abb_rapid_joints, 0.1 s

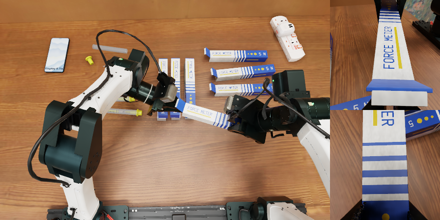R joints 1 75 58 -61 -28 -67, 247 -168 158, 17 48 -86, 94 -33 0, 32. L joints -19 119 84 -61 72 93, 301 -21 154, -33 -89 -31, -94 33 4, 7. Camera 68 26 801, 34 0 -94, -3 -100 -1
T_ROB_R: MoveAbsJ [0.8,75.2,57.6,-61.1,-28.4,-67.4], vmax, fine, tool0;
T_ROB_R: g_MoveTo 31.8;
T_ROB_L: MoveAbsJ [-18.9,118.8,84.2,-60.5,72.0,92.7], vmax, fine, tool0;
T_ROB_L: g_MoveTo 7.3;

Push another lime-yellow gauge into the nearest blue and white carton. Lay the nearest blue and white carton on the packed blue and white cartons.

T_ROB_R: g_MoveTo 29.6;
T_ROB_L: MoveAbsJ [-20.0,118.7,84.4,-60.3,72.5,87.8], vmax, fine, tool0;
T_ROB_L: g_MoveTo 4.6;
